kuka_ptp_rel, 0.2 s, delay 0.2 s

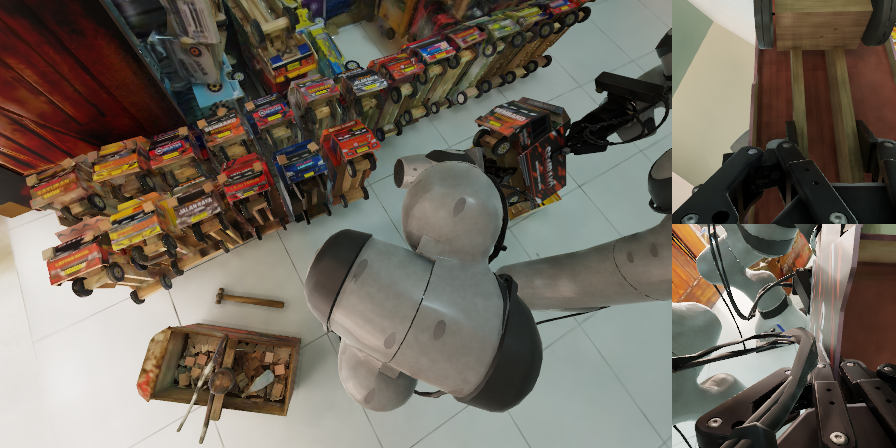R joints -11 6 -32 -110 32 50 59, 318 -303 390, -37 87 -34, 86 17 -48, 4. L joints -69 -19 33 -153 -108 132 113, 326 -221 325, 5 -98 -20, 85 14 -51, 43. Camera 47 344 931, 28 -11 -95, -16 -99 7

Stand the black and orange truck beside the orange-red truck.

R: PTP_REL {A1 -0.06, A2 0.03, A3 0.04, A4 0.00, A5 0.00, A6 -0.11, A7 0.15}
R: GRIP(43.9)
L: PTP_REL {A1 0.20, A2 0.17, A3 -0.13, A4 -0.02, A5 -0.12, A6 -0.24, A7 0.13}
L: GRIP(4.0)
